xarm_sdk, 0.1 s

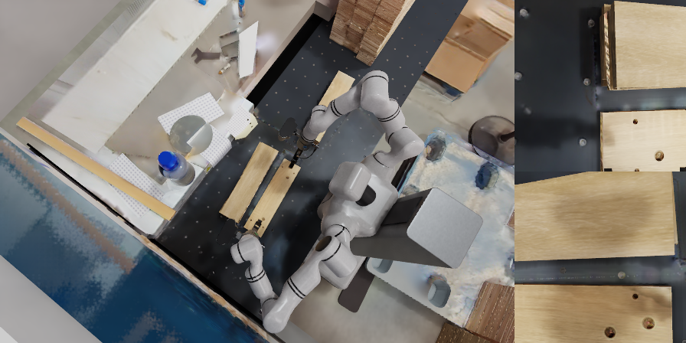R 273 -53 102, 0 24 -97, 10 -97 -24, 62. L 244 293 104, 5 -24 -97, 7 -97 24, 62. Camera 210 329 1306, 14 -20 -97, -82 -57 0
right.set_servo_cartesian([273.0, -52.7, 102.3, -166.1, -1.6, 5.5])
right.set_gripper_position(850)
left.set_servo_cartesian([243.6, 292.9, 104.5, 166.1, -1.8, 4.8])
left.set_gripper_position(850)

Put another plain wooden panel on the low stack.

right.set_servo_cartesian([300.1, -50.0, 107.2, -165.5, -5.8, 5.5])
left.set_servo_cartesian([269.1, 293.3, 109.0, 166.4, -2.1, 4.9])
